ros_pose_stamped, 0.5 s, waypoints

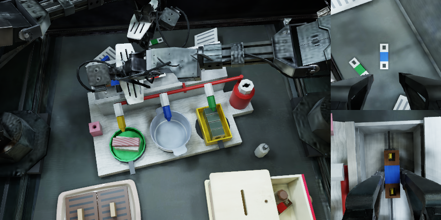R 122 147 143, 28 54 -79, 90 14 42, 20. L 299 55 88, -6 -17 -98, -92 38 -1, 40. Camera -283 18 805, 42 0 -91, -5 -100 -2
right_pose: {position: {x: 0.1217, y: 0.1474, z: 0.1432}, orientation: {x: -0.571, y: -0.754, z: -0.319, w: 0.053}}
right_gripper: {position: 0.0196}
left_pose: {position: {x: 0.2995, y: 0.0548, z: 0.0878}, orientation: {x: 0.553, y: -0.829, z: 0.052, w: 0.071}}
left_gripper: {position: 0.0398}

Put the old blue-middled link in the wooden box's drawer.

right_pose: {position: {x: 0.1082, y: 0.1510, z: 0.1831}, orientation: {x: -0.560, y: -0.749, z: -0.347, w: 0.073}}
right_gripper: {position: 0.0000}
left_pose: {position: {x: 0.2993, y: 0.0549, z: 0.0877}, orientation: {x: 0.552, y: -0.829, z: 0.052, w: 0.071}}
